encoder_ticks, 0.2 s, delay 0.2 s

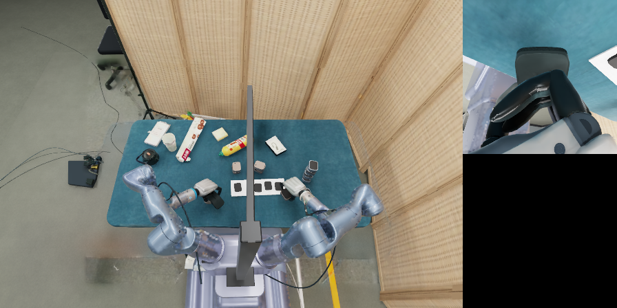R joints 30 -71 -4 -98 -75 54 -19, 325 -246 70, -21 35 -91, 85 52 0, 57, tips -25 92 116, -40 139 132, -35 80 77, -48 80 63, -63 77 56. L joints -59 -82 25 -98 72 66 2, 285 133 80, -40 -42 -81, 73 -69 0, 46, tips 14 94 113, 33 134 133, 34 76 83, 44 79 65, 61 78 58. Camera -173 17 1266, 52 3 -85, 4 -100 -1
2389,1245,2006,931,1199,2657,1827,57,-25,92,116,-40,139,132,-35,80,77,-48,80,63,-63,77,56,1378,1120,2335,935,2869,2799,2072,46,14,94,113,33,134,133,34,76,83,44,79,65,61,78,58

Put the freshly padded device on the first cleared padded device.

2369,1266,1991,1032,1130,2660,1969,39,-25,92,117,-40,139,132,-35,80,77,-48,80,63,-63,77,56,1378,1120,2335,935,2869,2799,2072,29,14,94,113,33,134,133,34,76,83,44,79,65,61,78,58
